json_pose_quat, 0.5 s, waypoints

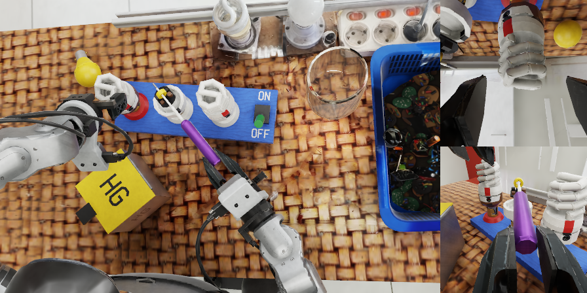R 234 -53 132, 76 65 -6, 65 -76 0, 18. L 326 131 167, 55 3 -83, -5 100 1, 68. Camera 145 -202 853, 15 19 -97, 4 -98 -18
{"right": {"position": [0.234, -0.053, 0.132], "rotation": [0.236, -0.684, -0.253, -0.642], "gripper": 0.018}, "left": {"position": [0.326, 0.131, 0.167], "rotation": [0.290, -0.021, 0.957, 0.011], "gripper": 0.068}}

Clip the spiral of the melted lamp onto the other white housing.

{"right": {"position": [0.234, -0.054, 0.133], "rotation": [0.237, -0.684, -0.251, -0.642], "gripper": 0.003}, "left": {"position": [0.323, 0.132, 0.161], "rotation": [0.283, -0.016, 0.959, 0.015], "gripper": 0.069}}
